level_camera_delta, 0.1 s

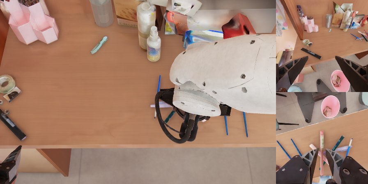R 98 668 310, 6 97 23, -96 0 28, 20. L -304 604 202, 21 59 78, 96 1 -27, 80. Camera 703, -3 88 47, 100 4 0

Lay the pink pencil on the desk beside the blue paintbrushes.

R500511498501499499501
